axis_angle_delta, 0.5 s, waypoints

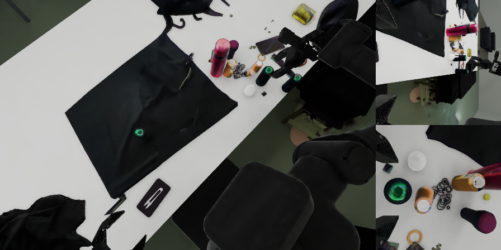R 276 -601 151, 32 14 -94, 40 -92 0, 84. L 221 240 253, 3 -91 -41, -100 -3 0, 100. Camera 195 31 994, 18 -18 -97, -71 -71 0

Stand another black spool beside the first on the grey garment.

right position: 0.4 0.1 -5.0; rotation: 0.30 0.89 -0.33 0.3; gripper: 8.4
left position: 0.0 0.0 0.0; gripper: 10.0
